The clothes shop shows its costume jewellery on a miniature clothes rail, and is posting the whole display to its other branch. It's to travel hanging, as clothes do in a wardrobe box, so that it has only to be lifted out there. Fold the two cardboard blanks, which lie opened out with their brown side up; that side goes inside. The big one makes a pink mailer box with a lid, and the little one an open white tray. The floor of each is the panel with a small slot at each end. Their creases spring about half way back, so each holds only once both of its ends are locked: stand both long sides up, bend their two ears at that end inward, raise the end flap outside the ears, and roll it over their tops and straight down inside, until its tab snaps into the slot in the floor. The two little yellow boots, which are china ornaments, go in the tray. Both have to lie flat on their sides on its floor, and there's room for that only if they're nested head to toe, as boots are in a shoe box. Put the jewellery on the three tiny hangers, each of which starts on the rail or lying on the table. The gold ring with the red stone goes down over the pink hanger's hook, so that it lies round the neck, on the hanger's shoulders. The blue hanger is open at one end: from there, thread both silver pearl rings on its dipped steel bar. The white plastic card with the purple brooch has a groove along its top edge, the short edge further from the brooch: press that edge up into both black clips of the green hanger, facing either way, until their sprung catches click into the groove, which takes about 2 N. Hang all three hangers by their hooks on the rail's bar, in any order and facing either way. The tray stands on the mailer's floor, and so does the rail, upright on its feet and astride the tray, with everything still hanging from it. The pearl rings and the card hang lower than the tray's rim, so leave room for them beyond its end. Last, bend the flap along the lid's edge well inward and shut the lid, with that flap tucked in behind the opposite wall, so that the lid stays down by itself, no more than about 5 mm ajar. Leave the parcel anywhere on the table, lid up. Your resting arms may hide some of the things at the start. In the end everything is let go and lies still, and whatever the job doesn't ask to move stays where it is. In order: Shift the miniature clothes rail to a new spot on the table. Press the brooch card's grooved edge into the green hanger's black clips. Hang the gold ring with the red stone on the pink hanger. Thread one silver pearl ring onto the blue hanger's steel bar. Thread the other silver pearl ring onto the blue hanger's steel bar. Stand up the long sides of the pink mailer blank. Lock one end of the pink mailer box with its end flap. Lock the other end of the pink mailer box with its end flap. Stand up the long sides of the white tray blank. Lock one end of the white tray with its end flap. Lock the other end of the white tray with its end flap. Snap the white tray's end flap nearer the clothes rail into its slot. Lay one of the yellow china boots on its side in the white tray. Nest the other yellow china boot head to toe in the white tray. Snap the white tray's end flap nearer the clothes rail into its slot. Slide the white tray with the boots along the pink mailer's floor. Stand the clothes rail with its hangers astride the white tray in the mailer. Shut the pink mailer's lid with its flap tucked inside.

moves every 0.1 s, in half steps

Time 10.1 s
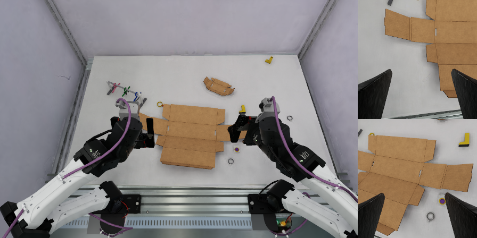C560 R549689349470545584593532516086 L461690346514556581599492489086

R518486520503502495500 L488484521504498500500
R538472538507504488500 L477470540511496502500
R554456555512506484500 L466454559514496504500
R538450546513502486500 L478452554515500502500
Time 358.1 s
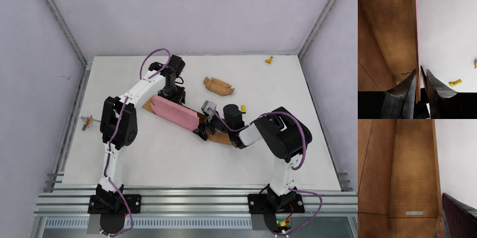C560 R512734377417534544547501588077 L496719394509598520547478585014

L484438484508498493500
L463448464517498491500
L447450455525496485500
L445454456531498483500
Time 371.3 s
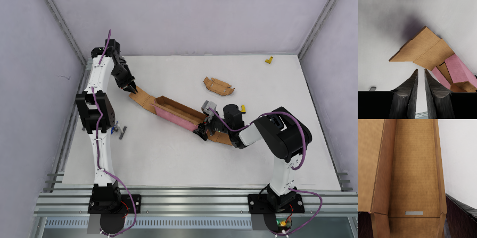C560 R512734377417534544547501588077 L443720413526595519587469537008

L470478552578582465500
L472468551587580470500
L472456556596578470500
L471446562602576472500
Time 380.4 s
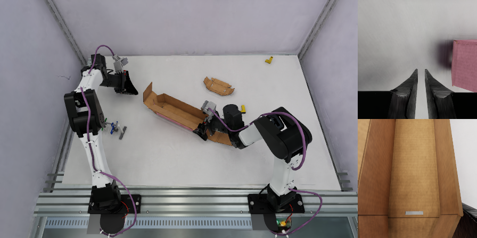C560 R512734377417534545548500588078 L443726417571562533571440463009

R497496501 L457478519518494513500
R498496499 L457476519520494514500
R498496499 L457476519520494514500
R498496499 L459478518518496513500
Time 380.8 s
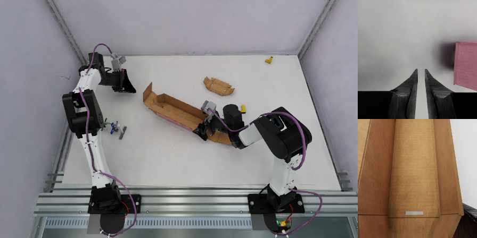C560 R512734377417534545548500588078 L441724418568563537573443462009

R498496499 L464484514515496511500
R498496499 L468490511513496510500
R497496501 L471490511511496509500
R497496501 L472490509512496507500
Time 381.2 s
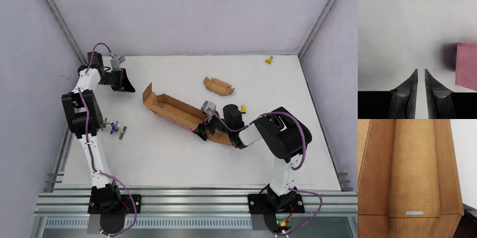C560 R511734377417534544547501588078 L440724419567564538574445461009

R499496502 L473490507510498506500
R499496502 L473490507510498506500
R499496502 L475490506509498505500
R499496502 L484494504507498504500
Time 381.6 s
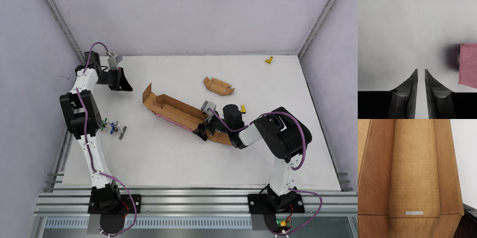C560 R511734376417534544547501588078 L437722420566563541575448460009

R499496502 L495498501
R499496502 L503504499
R499496502 L504506500
R499496502 L505506499
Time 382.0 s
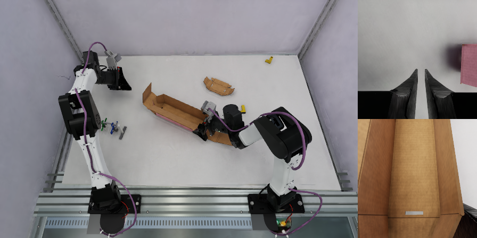C560 R511734376417534544547501588078 L436722420565563542576449459009

R499496502 L504506498
R499496502 L504506498
R499496502 L504506498
L504504498
R499496502 L504504498
L504504498
L500506500
L496506502499498502500
L493508505
L495506504
L497506505
L498506503
L498506503
L498506503
L498506503
L498506503
L498506503
L498506503
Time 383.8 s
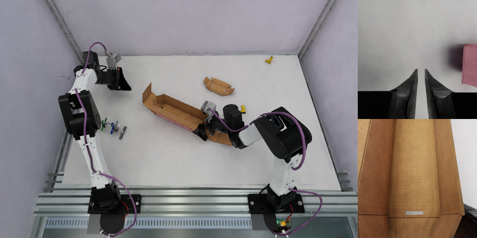C560 R511734376417534544547501588078 L435722420564564543577450460009

L498504503
L499504502
L499504502
L499504502
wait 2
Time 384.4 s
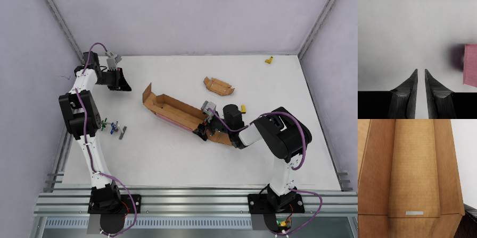C560 R511734376417534544547501588078 L435723420564564542577449460009

L498496503
L500496504
L500496504
L499496502
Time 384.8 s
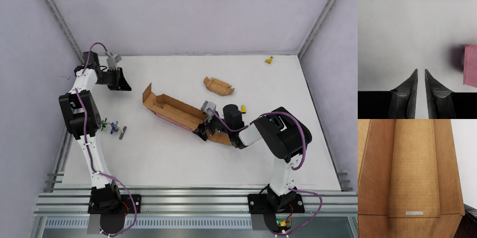C560 R511734376417534544547501588078 L435723420564564542577450460009

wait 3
L519512488494502499500
L536524477489504496500
L553536464481506493500
L564548454476508490500
L573554446472510488500
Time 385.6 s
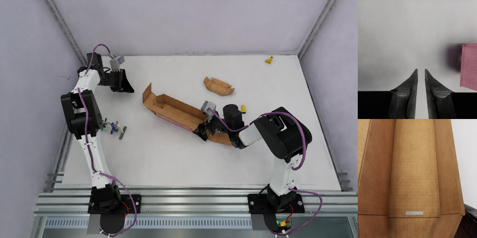C560 R511734376417534544547501588078 L440726418566565538575447461009

L574556444470510487500
L570548444470510487500
L568534447470510485500
L568522447471512483500
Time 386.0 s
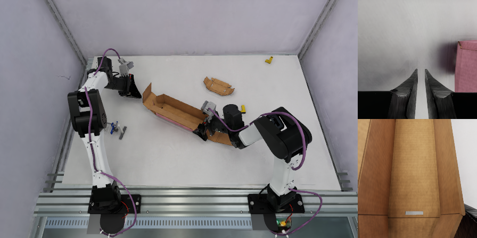C560 R511734376417534544547501588078 L448731414569566530572442463009

L569514445469512482500
L555506453473510482500
L552496459477510484500
L546486464480510486500
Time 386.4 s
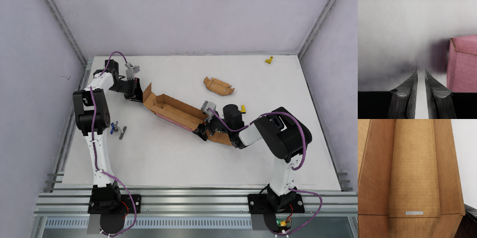C560 R511734376417534544547501588078 L454734410572566521569436466009

L540482470482508487500
L540478470484508488500
L540478468484508491500
L538476467484508491500
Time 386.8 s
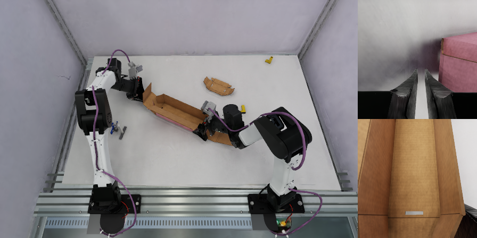C560 R511734376417534544547501588078 L456732409573566517567434466009

L539472465485508494500
L532474470488506493500
L528480472488504493500
L528482472488504493500
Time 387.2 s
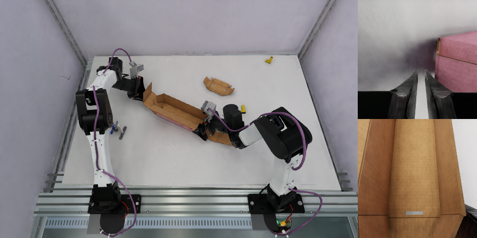C560 R511734377417534544547501588078 L458731408573566516567434466009

L528482472488504493500
L528482472488504493500
L528482472488504493500
L525482473490504494500
L524484475491504492500
L523484476491504492500
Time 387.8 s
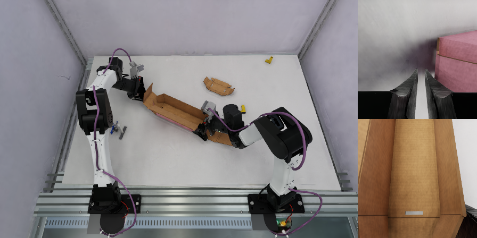C560 R511734376417535544547501588078 L458731408574566515567433467009

L522486478492504493500
L522486478492504493500
L523486481492504493500
L522486483494504494500
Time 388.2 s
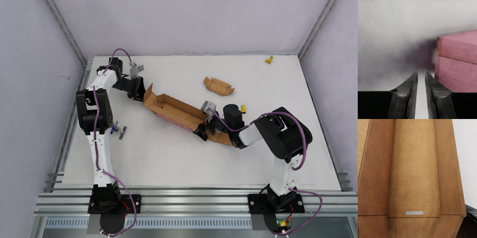C560 R511734376417535543546501589078 L458731408574566515567433468009

L522486483494504494500
L522486483494504494500
L522486483494504494500
L522486483494504494500
L522486483494504494500
L522486483494504494500
L521486484494504494500
L521486484494504494500
L521486484495504493500
